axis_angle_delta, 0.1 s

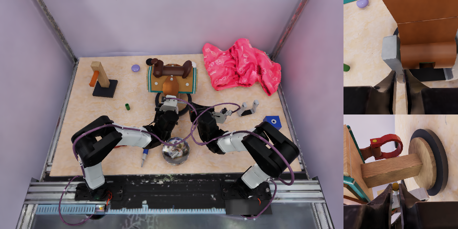R 354 -92 119, 96 9 -27, -27 -3 -96, 11. L 355 46 80, 96 5 -28, -3 -97 -26, 9. Camera -161 -26 951, 49 2 -87, 0 -100 -3

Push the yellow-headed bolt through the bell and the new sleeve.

right position: -0.9 1.7 1.2; rotation: 0.39 -0.14 0.91 7.5; gripper: 0.0
left position: -0.3 -0.9 -0.1; rotation: -0.52 0.32 -0.79 2.8; gripper: 0.0
